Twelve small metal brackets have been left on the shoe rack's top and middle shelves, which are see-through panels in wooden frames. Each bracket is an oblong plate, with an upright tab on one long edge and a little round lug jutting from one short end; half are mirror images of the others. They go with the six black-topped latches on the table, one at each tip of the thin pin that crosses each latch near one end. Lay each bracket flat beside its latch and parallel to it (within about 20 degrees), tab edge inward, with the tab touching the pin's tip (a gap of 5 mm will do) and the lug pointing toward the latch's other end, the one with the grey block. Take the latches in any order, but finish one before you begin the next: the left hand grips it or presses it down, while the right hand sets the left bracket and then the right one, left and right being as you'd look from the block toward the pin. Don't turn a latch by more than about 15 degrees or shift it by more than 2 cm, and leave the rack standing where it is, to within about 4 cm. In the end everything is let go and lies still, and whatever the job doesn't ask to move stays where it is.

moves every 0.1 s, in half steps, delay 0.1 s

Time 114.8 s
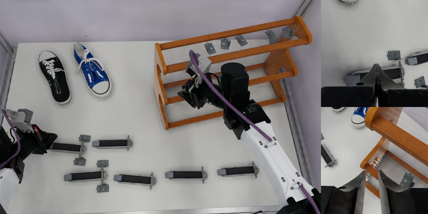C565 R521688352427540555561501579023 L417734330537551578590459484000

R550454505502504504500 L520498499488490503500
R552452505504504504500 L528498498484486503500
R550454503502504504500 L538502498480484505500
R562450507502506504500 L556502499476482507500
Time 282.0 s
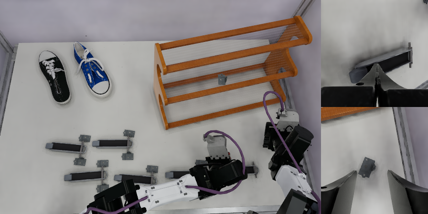C565 R613739337520558579597480490056 L570746305547567558584447493000

R480516491456450492500 L492516494
R481514489456450494500 L492516494
R479512489456448494500 L492516494
R479510489456446494500 L492516494
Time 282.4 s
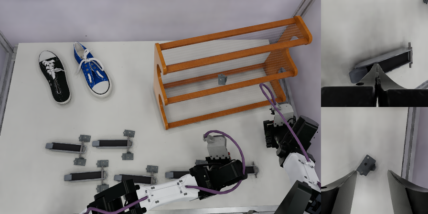C565 R613740338508571570596474514056 L570746305547567558584447493000

R477510485458446496500 L492516494
R477508481458446498500 L492516494
R477508477458446498500 L492516496
R479504477458446500500 L492516496
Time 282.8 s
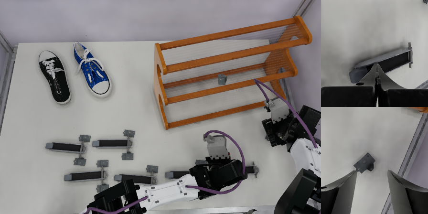C565 R613741338499582558589474539056 L570746305547567558584447493000

R479504477458446500500 L492516496
R479502477458446500500 L492516494
R479500479456446498500 L492516494
R479498481456446498500 L492516494
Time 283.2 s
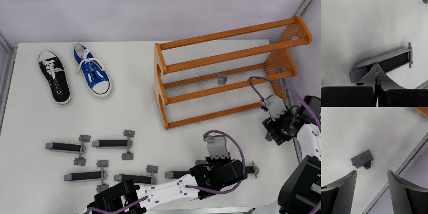C565 R615741339491590543577479560056 L570746305547567558584447493000

R481496483456448496500 L492516496
R483498481456450496500 L492516494
R483502473460456496500 L492516494
R482504469462460498500 L492516494
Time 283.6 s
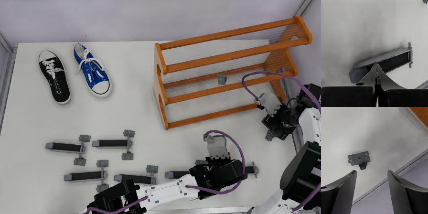C565 R615742342487595527561486578056 L570746305547567558584447493000

R480504465470472500500 L492516496
R482502469476480501500 L492516494
R481506473482486503500 L492516494
R483510477486488503500 L492516494
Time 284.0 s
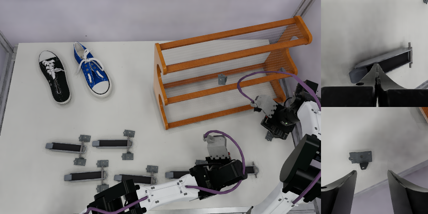C565 R615744341486598517552492585056 L570746305547567558584447493000

R483514479486490503500 L492516496
R483510481488492503500 L492516496
R483514481488494503500 L492516494
R483516481488494503500 L492516494
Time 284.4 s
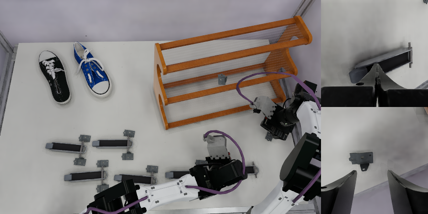C565 R615745341486598515550493586056 L570746305547567558584447493000

R481520479488494503500 L492516494
R481522477488494503500 L492516494
R479516477488494503500 L492516494
R481510479488494503500 L492516496
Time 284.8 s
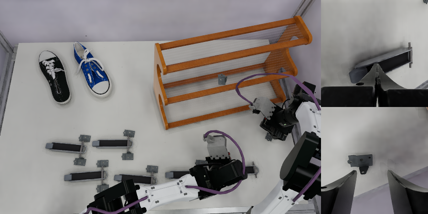C565 R615747341486598515550493586056 L570746305547567558584447493000

R481506479488494503500 L492516494
R481504479488494503500 L492516494
R479504479488494503500 L492516494
R479504479488494503500 L492516494
R481504479488494503500 L492516494
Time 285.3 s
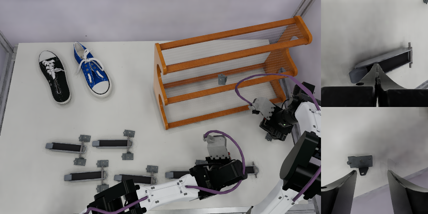C565 R615748341487598515549493587056 L570746305547567558584447493000

R487504479490496503500 L492516494
R493502482492498504500 L492516494
R497500488 L492516494
R498500494 L492516496
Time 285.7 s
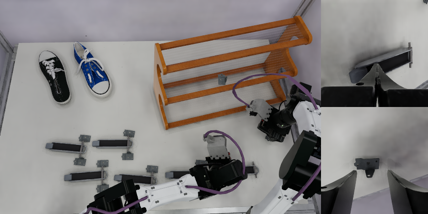C565 R613748339485598510547498588056 L570746305547567558584447493000

L492516494
L492516494
L492516494
L492516494
R502500502502502500460 L492516494
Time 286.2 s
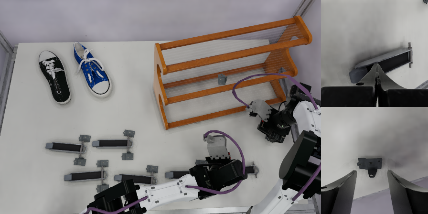C565 R613748338485598509547499588056 L570746305547567558584447493000

R502500502502502500460 L492516494
R502500502502502500460 L492516494
R502500502502502500482 L492516494
R502500502502502500486 L492516494
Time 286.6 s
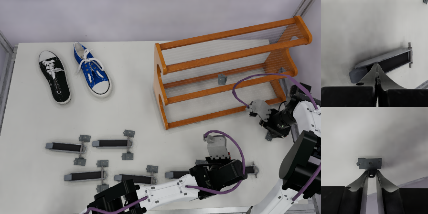C565 R613748338484598509547499588015 L570746305547567558584447493000

R502498502502502500487 L492516496
R502498502502500500487 L492516496
R500488502 L492516494
R500476504 L492516494
R500460502 L492516494
R500446502 L492516496
R496436500502510500490 L492516496
R492430500504520498490 L492516494
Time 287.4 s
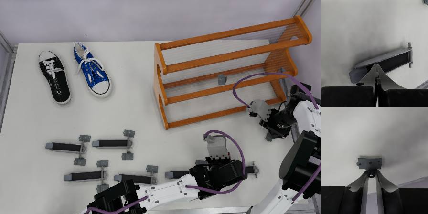C565 R612747337484598508547501588014 L570746305547567558584447493000

R482436491504534498490 L492516494
R479442487504544498490 L492516496
R469452480504552498490 L492516494
R460466470502556500490 L492516494
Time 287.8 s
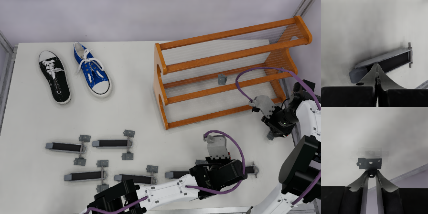C565 R611741336485598511559500581014 L570746305547567558584447493000

R456472466500558500490 L492516494
R458472470502560498490 L492516494
R461468474504562496490 L492516496
R461470474506562494490 L492516496
